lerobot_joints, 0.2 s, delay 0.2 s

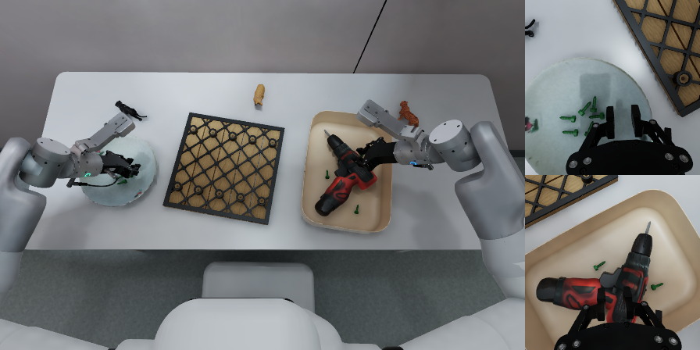R joints 47 68 -38 -105 26 61 62, 439 -268 172, 29 40 -87, 81 -58 0, 21. L joints -26 72 23 -104 -35 67 -44, 434 338 115, 34 -26 -90, -61 -79 -1, 20. Camera 138 -9 909, 32 -1 -95, 0 -100 1
{"right_j1.pos": 47.1, "right_j2.pos": 67.9, "right_j3.pos": -37.9, "right_j4.pos": -104.8, "right_j5.pos": 26.2, "right_j6.pos": 60.7, "right_j7.pos": 62.0, "right_grip.pos": 30, "left_j1.pos": -25.7, "left_j2.pos": 71.7, "left_j3.pos": 22.7, "left_j4.pos": -103.8, "left_j5.pos": -35.1, "left_j6.pos": 66.6, "left_j7.pos": -43.8, "left_grip.pos": 28}

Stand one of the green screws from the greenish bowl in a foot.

{"right_j1.pos": 47.4, "right_j2.pos": 67.9, "right_j3.pos": -38.4, "right_j4.pos": -104.8, "right_j5.pos": 26.8, "right_j6.pos": 60.7, "right_j7.pos": 61.7, "right_grip.pos": 28, "left_j1.pos": -32.4, "left_j2.pos": 77.4, "left_j3.pos": 31.5, "left_j4.pos": -102.5, "left_j5.pos": -38.6, "left_j6.pos": 68.1, "left_j7.pos": -44.1, "left_grip.pos": 29}
